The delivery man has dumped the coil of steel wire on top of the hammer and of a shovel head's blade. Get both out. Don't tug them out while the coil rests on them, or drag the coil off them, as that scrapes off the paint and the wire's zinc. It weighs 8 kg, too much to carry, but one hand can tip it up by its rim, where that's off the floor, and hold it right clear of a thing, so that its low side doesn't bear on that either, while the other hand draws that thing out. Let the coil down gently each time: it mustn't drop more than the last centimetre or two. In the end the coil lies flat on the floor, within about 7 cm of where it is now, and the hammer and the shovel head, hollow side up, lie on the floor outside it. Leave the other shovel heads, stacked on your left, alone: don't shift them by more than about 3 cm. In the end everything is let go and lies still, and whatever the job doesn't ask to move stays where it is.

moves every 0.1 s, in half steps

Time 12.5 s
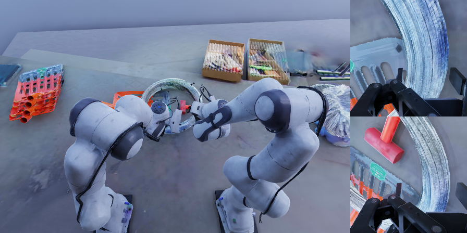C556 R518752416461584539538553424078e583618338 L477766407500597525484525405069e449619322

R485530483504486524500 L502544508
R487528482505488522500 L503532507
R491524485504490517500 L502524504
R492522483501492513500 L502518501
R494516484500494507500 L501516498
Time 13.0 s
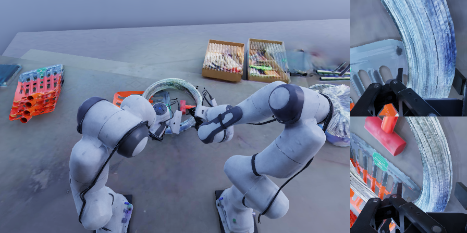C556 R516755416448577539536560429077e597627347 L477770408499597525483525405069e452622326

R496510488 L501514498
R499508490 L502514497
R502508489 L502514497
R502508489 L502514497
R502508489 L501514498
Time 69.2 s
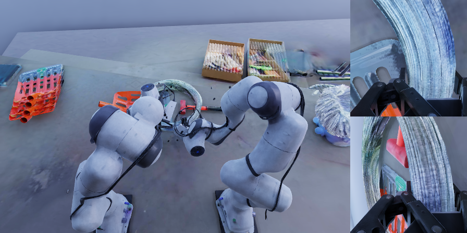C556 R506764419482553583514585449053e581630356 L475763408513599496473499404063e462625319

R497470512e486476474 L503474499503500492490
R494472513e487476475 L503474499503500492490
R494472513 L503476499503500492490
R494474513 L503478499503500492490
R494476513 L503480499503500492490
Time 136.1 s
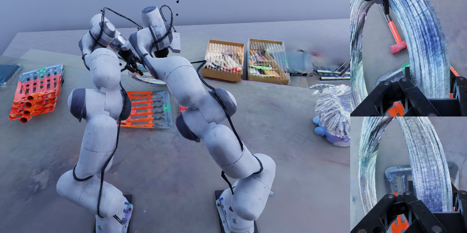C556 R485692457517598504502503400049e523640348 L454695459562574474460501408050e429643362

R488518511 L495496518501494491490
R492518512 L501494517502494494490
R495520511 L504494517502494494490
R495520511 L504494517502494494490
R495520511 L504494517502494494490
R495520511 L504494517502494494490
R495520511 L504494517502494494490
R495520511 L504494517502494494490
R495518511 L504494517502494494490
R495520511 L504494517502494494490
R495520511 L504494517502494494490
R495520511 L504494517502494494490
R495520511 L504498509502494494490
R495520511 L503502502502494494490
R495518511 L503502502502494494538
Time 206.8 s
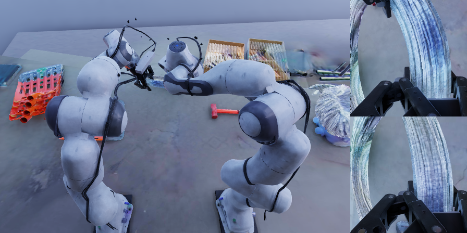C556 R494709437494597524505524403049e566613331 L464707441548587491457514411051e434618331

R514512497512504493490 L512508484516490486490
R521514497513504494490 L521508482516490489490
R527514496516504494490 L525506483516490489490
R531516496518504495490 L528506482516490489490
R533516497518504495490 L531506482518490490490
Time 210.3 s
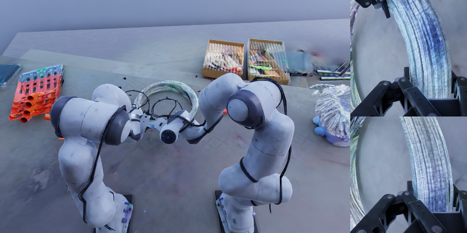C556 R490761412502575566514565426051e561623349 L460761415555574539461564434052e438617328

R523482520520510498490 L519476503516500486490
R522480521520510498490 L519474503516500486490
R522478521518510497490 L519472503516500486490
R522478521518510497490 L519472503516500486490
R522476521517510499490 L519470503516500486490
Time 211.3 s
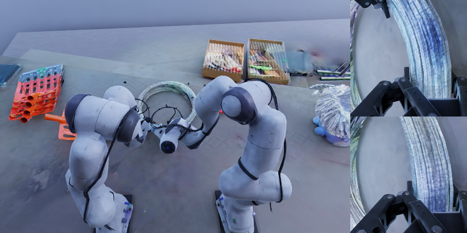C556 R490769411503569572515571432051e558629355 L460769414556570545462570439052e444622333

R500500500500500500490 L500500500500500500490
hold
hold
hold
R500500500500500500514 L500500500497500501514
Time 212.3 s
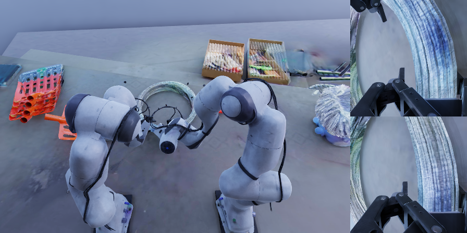C556 R490768412503568574514573433064e557629355 L461768415557569545462571441064e444622333

R504506490 L494506491
R504506490 L494506491
R504506490 L494506491
R504506490 L494506491
R504506490 L494506491
R502506482 L489506488
R502506475 L483506482
R503506466 L476506478
R501506461 L471506475
R507506459 L466506469
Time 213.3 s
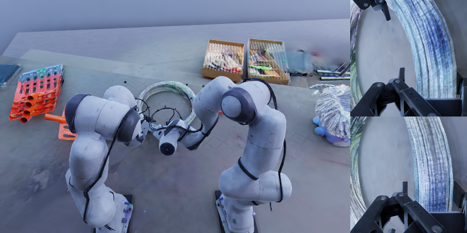C556 R488768409501568573515572433063e557629355 L461768415557569545461570440064e444622333

R512506463 L460506465
R516506463 L457504463
R500500500500500500500 L500500500500500500500
R500500500
R502500504 L503500502
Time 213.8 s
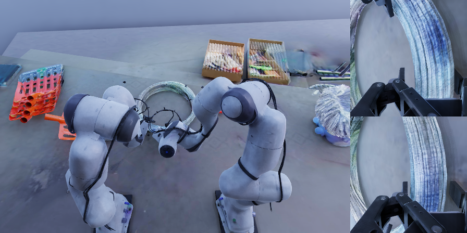C556 R487768407500568573516572433063e557628354 L460768414557569545461570440064e444621333

R502500504 L503500502
R515502495 L503502502
R526506488 L503504502
R527506479 L498504496
R527506472 L492504490
R527506465 L485504486
R527506461 L479504482
R527506458 L473504476
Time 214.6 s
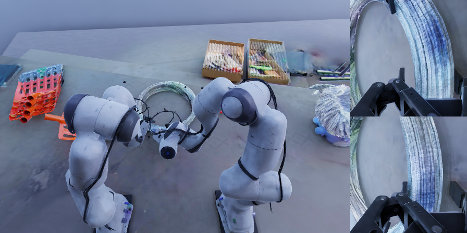C556 R487768405499568573516572433064e557628354 L460768414557569545461570440064e444621333

R527506453 L466504471
R527506446 L462504466
R500500500500500500500 L500500500
R500500500
hold
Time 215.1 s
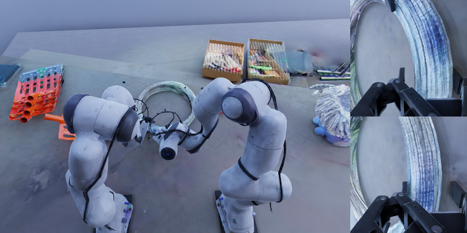C556 R487768405499568573515573433064e557628354 L459768414557569544461570440064e443621332

hold
R513502494 L502502501
R526506488 L502504501
R526506478 L496504495
R525506471 L490504489
R525506464 L485504486
R525506457 L479504482
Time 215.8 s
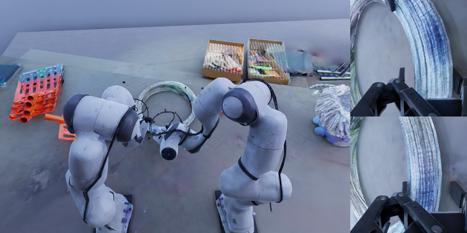C556 R487768404498568573515573433064e557628354 L459768414557569544461570440064e443621332

R527506451 L473504476
R527504443 L466504471
R526502436 L460504465
R527500432 L455504462
R527498432 L454504461
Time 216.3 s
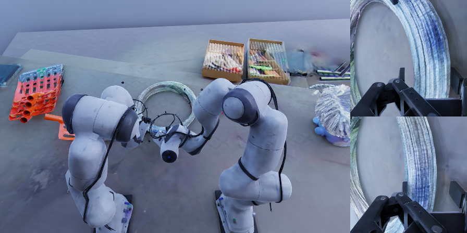C556 R487768401497567574515573434064e557627353 L458768413557569544462570440064e443621332

R500500500500500500500 L500500500500500500500
R500500500
R502498504 L512500510
R502498504 L512500510
R518500497 L507502504
R535504489 L501504498
R535504482 L495504492
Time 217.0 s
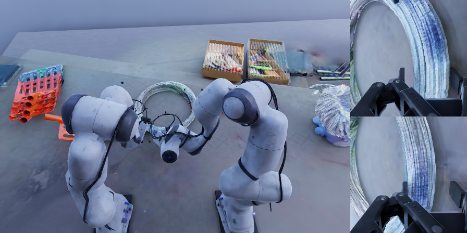C556 R486768401496568573515573433064e557627353 L458768412557569544462570439064e443621332

R535502475 L490504489
R535500468 L484504485
R535498460 L478504479
R533496455 L471504475
R533494452 L466504471
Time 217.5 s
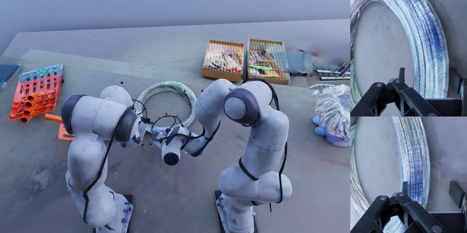C556 R487768397494568573515573433063e558626352 L457768412557569544462570439064e442621332

R534492458 L462504466
R500500500500500500500 L500500500
R500500500 L500500500
R501502513
R501502513
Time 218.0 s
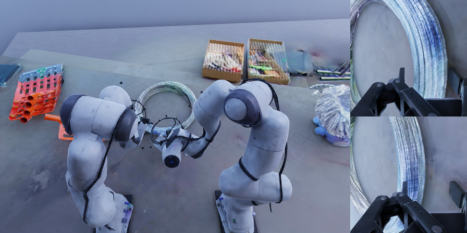C556 R487768395494568573516573433063e558626351 L456768411556570544462569439064e442620332

R501502513500500500525 L496502495
R501502513500500500525 L492504490
R501486506500500500517 L485504486
R506472490 L480504480
R511452479498500496490 L473504476
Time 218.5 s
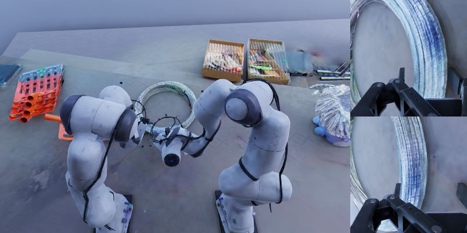C556 R485767394492570571514571431081e558625351 L456768411556570544462569439064e442620332

R521428482 L466504471
R529400488502502494500 L462504466
R500500500500500500500 L500500500500500500500
R500500500500500500500
R502522501 L509500508
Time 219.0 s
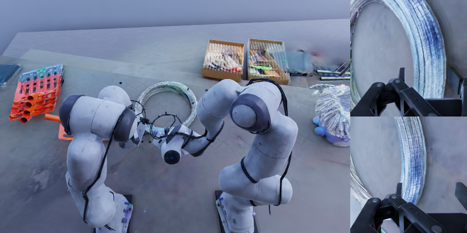C556 R484762389490574566514567427078e560620344 L455768411556570544462569439064e442620332

R497522501 L511500509
R498510511503502499510 L505502503
R497498519507502500510 L498504496
R499470521510502499500 L491504492
R500446514511502498493 L485504486
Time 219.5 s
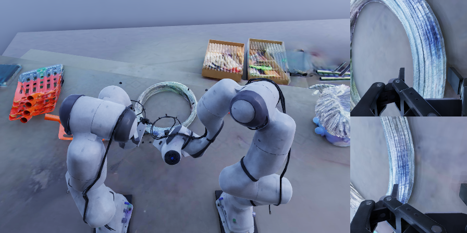C556 R483765387489577563513564425088e561622346 L455768411556570544462569439064e442620332

R507422507508502498490 L479504482
R522402500505502496490 L473504476
R545386500501502491504 L471504472
R555406507505502489500 L477504473
R572400510507502485500 L477502469
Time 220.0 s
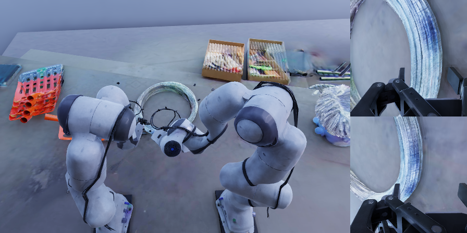C556 R482753384487581557511558420085e560613327 L452768410555570545463569437064e441620331

R574406507507502485500 L478500467
R571398507503502488500e443490236 L476498463
R559398519510502492500 L475494461503506499500
R541406517512500496500 L475492461503506499500
R523432508510500499500 L478490460504506498500
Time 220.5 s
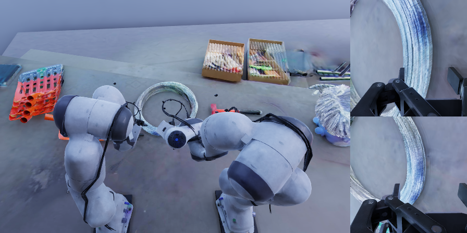C556 R492741385492584554514555418085e552609296 L448768407554571544462568437064e439619331

R500500500500500500500 L500500500500500500500
R500500500 L500500500
R500502504 L513502509
R497490508 L516502508
R496488510 L516502508
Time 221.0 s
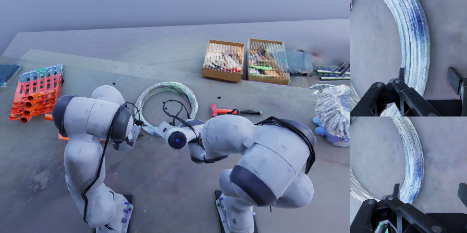C556 R493741383493584554514554417085e553609294 L447768407554572544462567436064e438619331

R496488510 L516502508
R496488510 L516502508
R496488510 L516502508
R497488508 L516502508
R497490505 L516502508
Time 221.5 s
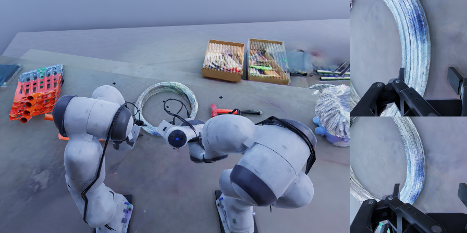C556 R492740384493584553514554417085e553609294 L447768407554572544462567436064e439619331

R498492503 L515502507
R499496502 L510502506
L507502504
L503502502
hold
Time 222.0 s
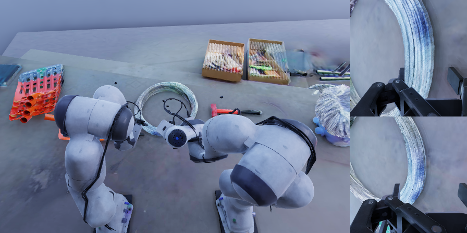C556 R492740385492584553514554417085e554609294 L449768408554572544462568437064e439619331

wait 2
L499488497
L498474496
L494446494500500500510
L490418489500500500510
L488382485502502497518
L486350484504502493509
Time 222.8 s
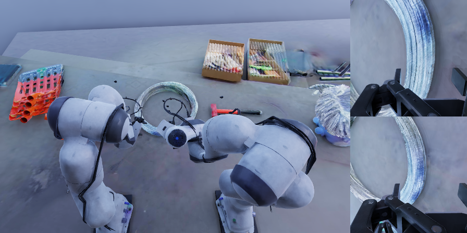C556 R492740384492584553514554417085e554609294 L447764409550576542459563435078e434616326

L488342478508500488513
L491344470509500487505
L497374465508502484505
L500402467507504485500
L499434471506504487500
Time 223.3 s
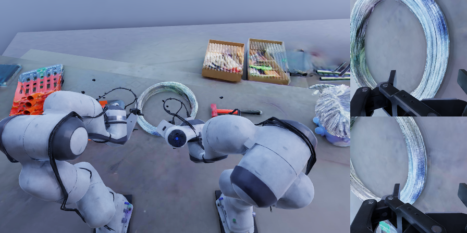C556 R492740385492584554514555417085e553609293 L446744407551574543461565435088e414609310

L495458478505502492500
L494472484504502493500
L491478487503502495500
L492478490503502495500
L492478490503502495500
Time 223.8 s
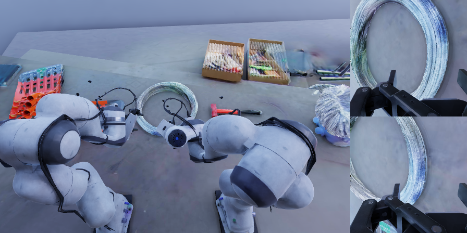C556 R492740385492584554514555417085e553609293 L445743406552574543461565435088e410609307

L494476491506502494500
L498474496506502494500
L503474499506502494500
L504478500506502494500
L505486503
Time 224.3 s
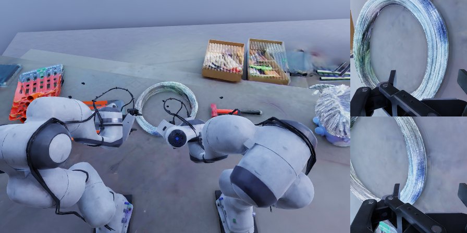C556 R492740385493584554515554417085e553609293 L445740405554572544462567436088e406609304

L503494502
hold
L498506503
L498506503
L498506503
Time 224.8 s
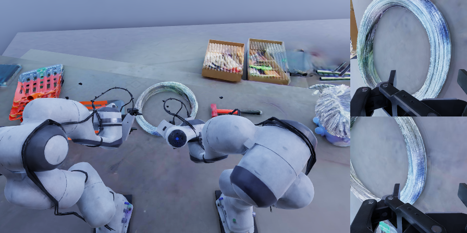C556 R492740385492584554514555417085e553609293 L445739405555571544463568437088e404609303

L498506503
L498506503
L498506503
L498506503
L498506503
L498506503
L500504504
L500500504
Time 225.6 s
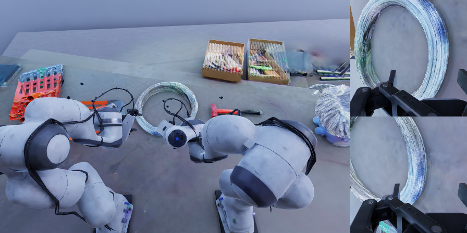C556 R492740385492584554514555417085e553609293 L445740404554572544462568437088e405609304

L501498506
L502496504
L503498502
L504498500
hold
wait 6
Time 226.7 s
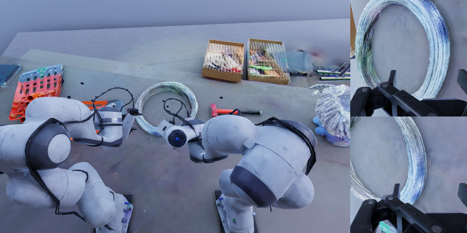C556 R492740385492584554514555417085e553609293 L445740405554571544462568437088e405609304

hold
hold
hold
hold
hold
